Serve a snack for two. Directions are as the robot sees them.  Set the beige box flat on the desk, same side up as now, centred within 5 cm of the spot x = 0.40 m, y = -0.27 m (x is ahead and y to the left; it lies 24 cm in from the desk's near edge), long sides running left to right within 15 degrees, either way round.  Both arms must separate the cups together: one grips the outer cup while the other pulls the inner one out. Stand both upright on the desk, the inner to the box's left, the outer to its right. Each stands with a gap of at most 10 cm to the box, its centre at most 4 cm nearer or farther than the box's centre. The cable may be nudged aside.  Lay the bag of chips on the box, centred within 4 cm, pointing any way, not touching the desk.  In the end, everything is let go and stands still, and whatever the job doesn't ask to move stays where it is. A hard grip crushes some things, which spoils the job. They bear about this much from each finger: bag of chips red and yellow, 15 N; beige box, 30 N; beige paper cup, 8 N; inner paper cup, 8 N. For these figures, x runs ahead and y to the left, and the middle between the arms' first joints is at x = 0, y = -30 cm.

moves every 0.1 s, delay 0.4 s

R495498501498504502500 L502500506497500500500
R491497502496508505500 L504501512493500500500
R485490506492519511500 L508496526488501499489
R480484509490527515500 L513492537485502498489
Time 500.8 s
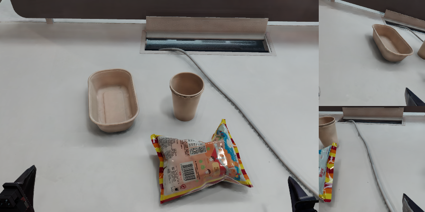C547 R568621325478527594597502523088 L439622332521527594594469488088

R477479511490533519500 L517491545482502498485
R477480511490537521500 L518493546480502498490
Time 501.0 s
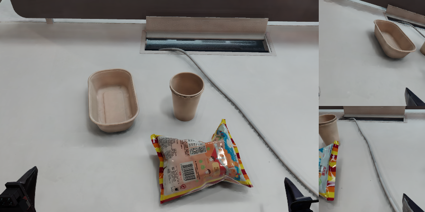C547 R566622325478530593597504522088 L439624333521532592594469490088

R475486509488537521500 L517498545478503498485
R475491506487536521500 L517503541475503498490
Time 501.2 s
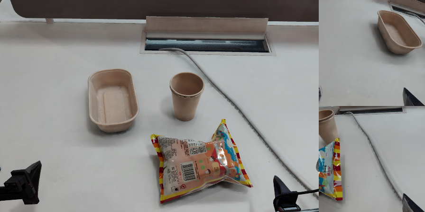C547 R559621326487540591599511509088 L441625340521546586594468495078

R476498504486535520500 L517505539474503498486
R476503504486535519500 L516505538473502499490
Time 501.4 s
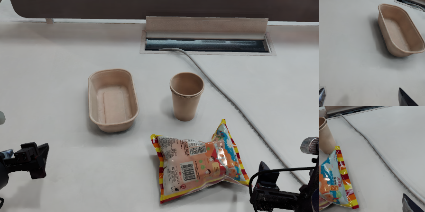C547 R552616329502546589596523487088 L444624349522557579594467498070

R474508502485533519500 L516505537473502499485
R472509501484532519500 L516505536473502499490
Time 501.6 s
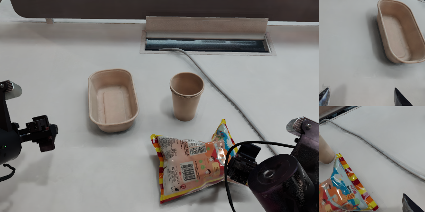C547 R547614331511553584590530469088 L447624356523566572594466501063

R473509501484531517500 L515505532473502498487
R475509501484530516500 L514505529473502498491
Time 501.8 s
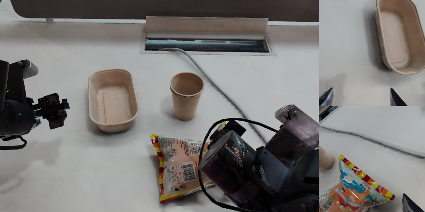C547 R541613333521563575577537448088 L450625365525576559594466505054

R484507499488523511500 L510504518479501499492
R490504498491516507500 L507503508484501499495
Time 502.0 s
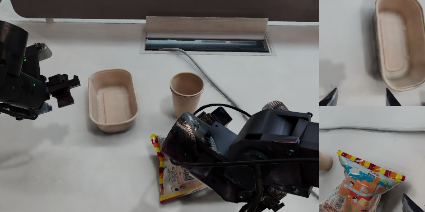C547 R534614335526573563560539430088 L453626375525585546594467510045

R498501497495508502500 L504499499490501499500
R503500497498503500500 L502498495495500499500
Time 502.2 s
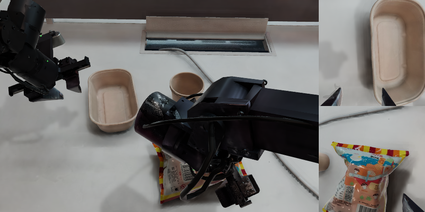C547 R527615337528582550540538416088 L456627383527591532594468514037

R505499498 L501498494
R504499498 L501497496
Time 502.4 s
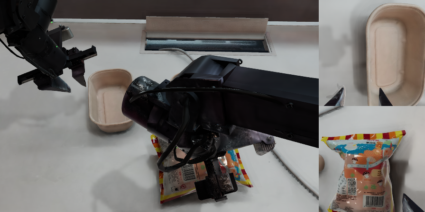C547 R524616338528587540524534409088 L457629388527594521594469517032

R505499497 L501497497
R505499497 L501497497
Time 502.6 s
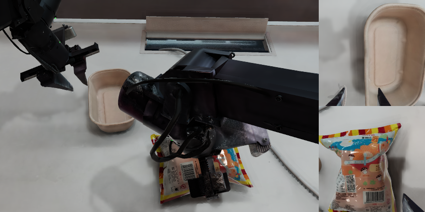C547 R523617338527589537519533407088 L458629388527595516594470519031

R505499498 L501497497
R504498498 L501497497
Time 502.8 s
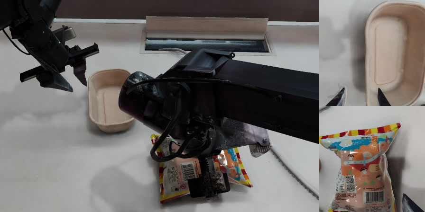C547 R523617338528589537519533407088 L458629388527595516594470519031

R504498498 L501497497
R504498498 L501497497
R504498498 L501497497
R504498498 L501497497
R503498499 L501497498
R502498499 L501498498
R501498500 L501498499
hold
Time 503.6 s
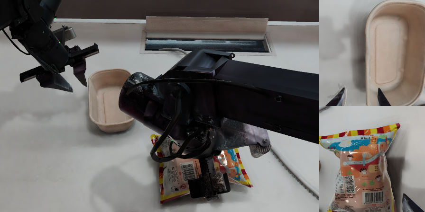C547 R523617338528589537519532407088 L458629388527595515594470519031

L500498499
L501498499
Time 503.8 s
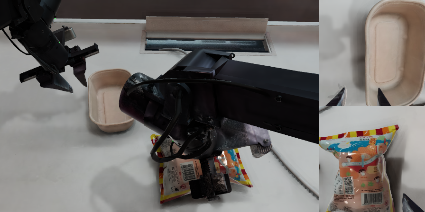C547 R523617337528589536519532407088 L458629388528595515593470519031

L501498499
L500498499
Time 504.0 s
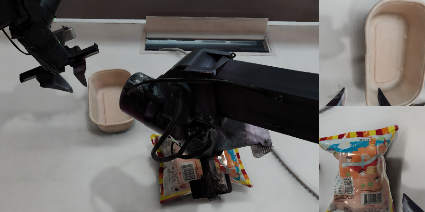C547 R524617337529589536519532407088 L458629388528595515593470519031

L501498499
hold
L500498499
hold
R501504502 L502502500501501500495
R502508504 L504506501501501500495
R503518508500499499500 L508513503501501500494
R503525512500498500500 L510519505
R503527513 L510524505
R503526513 L508524505
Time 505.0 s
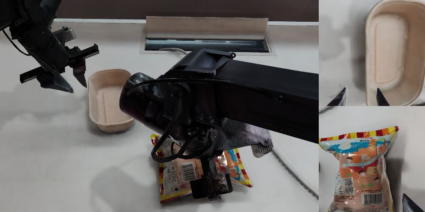C547 R524617337529589536519532407088 L458630388528595515593470519028

R504524511 L507521505
R504523509 L506519505
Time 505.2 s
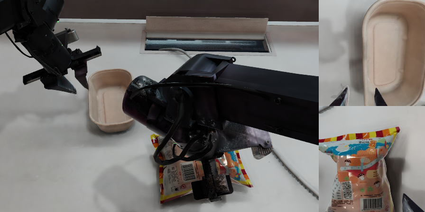C547 R525620339529588537520532407088 L459632388528595515594469518024

R504522509 L504514503500500501495
R504521508 L502510502500500501495
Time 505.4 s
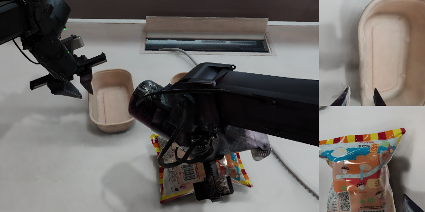C547 R526625341529588537520532407088 L461636389528595515594469518023

R502517506 L501506501500500501492
R501513504 L501504501500500500492
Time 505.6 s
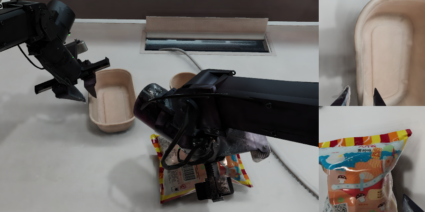C547 R527629343529588537520532408088 L463640389528595515593469518023

R500508502499498500495 L500503500500500500493
R500506500499499500495 L500502500500500500495
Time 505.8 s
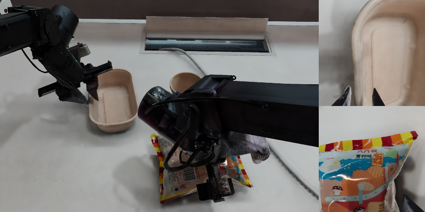C547 R528633345529588537520532408088 L463642390528595515594469518019

R499505500499499500492 L500502499500500500495
R500505499498499500492 L500502499500500500495
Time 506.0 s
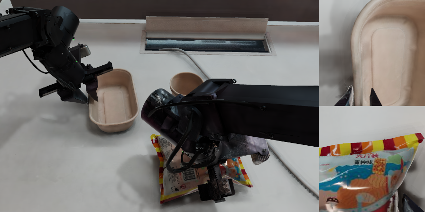C547 R529635346529588538520533408088 L463643390528595515594469518013

R500505499498499500492 L500502500500500501495
R500505499498500500492 L500502500500500501495
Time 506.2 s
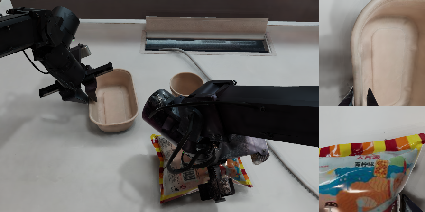C547 R529635346528588538521533408085 L463643390528595515594469518010

R500505499499500500492
R500505498499500500492 L500502499500500501506
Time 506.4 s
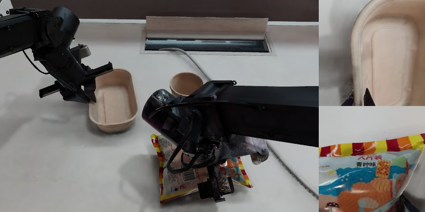C547 R529635346528588538521533408080 L463643390528595515593469518006

R500499499499500500495 L500498499
R500493499499500500495 L500495500
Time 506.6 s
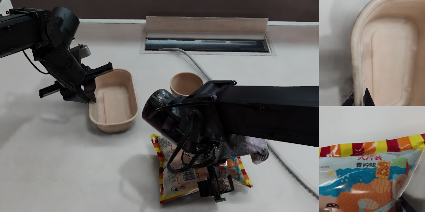C547 R529635346528588538521533408076 L463643390528595515593469518005

R499481498498500500506 L500487499
R499471499 L500481499
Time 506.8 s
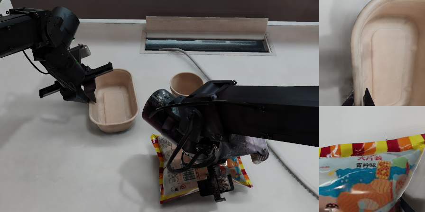C547 R529635346528588538521533408074 L463643390528595515593469518005

R500473498 L500483499
R501482497 L500486499
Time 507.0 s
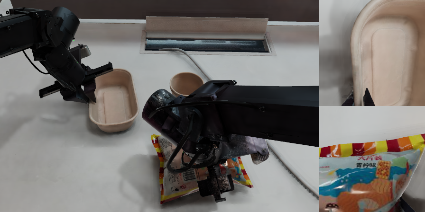C547 R529634346529588537522532408074 L463642390528595515594470518006

R500493497 L500492499
R499499498 L500495499
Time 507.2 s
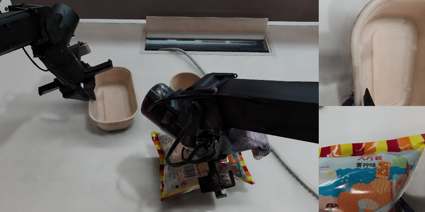C547 R528629347529588537522532408074 L463640390528595515594470518006

R498501499 L500496499
R498501499 L500496500
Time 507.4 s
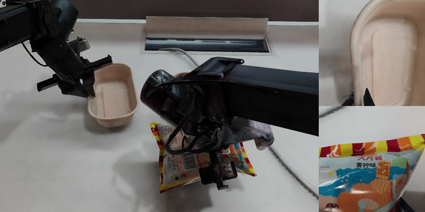C547 R529624346529588537522532408074 L463637390528595514594470518006

R498501499 L500496500
R498501499 L500496500
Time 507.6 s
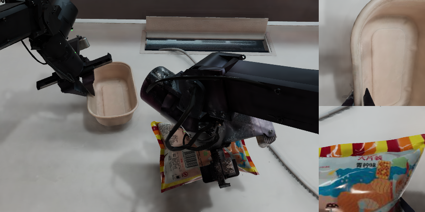C547 R529624346529588537522531408074 L463637390528595514594470518006

R498501499 L500496500
L500496500
R499501499 L501497500
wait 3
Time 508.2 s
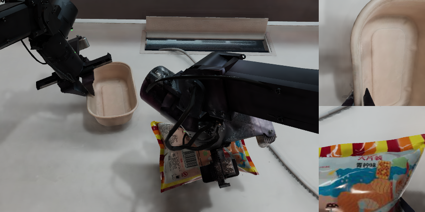C547 R529624346529588537522531408074 L463637390528595514594470518006

hold
R502499500500495501500 L501499494500495500500
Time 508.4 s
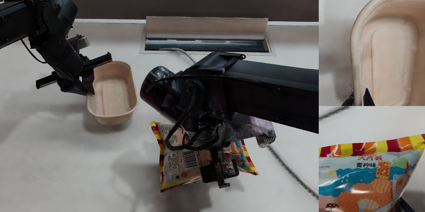C547 R529624346529588537522531407074 L463636390528595515594470518006

R504497500500491500500 L503499487500490500500
R508491501500481500500 L508498475500479499500
R512487502501474500500 L511498466501470499500
